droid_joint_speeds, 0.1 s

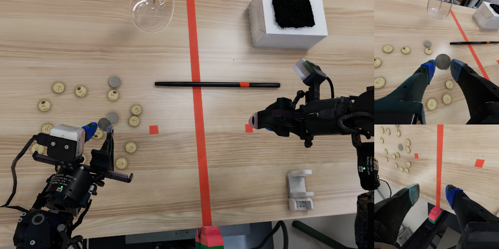R joints 11 13 -5 93 44 -11 -89, 273 -74 143, 12 52 -85, 0 -85 -52, 38. L joints 19 -31 3 77 -37 -29 -5, 276 205 104, 83 -40 -39, -29 -90 31, 24. Camera 151 201 701, 20 -24 -95, -6 -97 23

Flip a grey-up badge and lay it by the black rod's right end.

[0.36, 0.10, -0.39, -0.43, 0.84, -0.39, 0.00, 0.55, 0.13, 0.00, 0.34, -0.08, -0.04, -0.13, -1.08, 0.87]
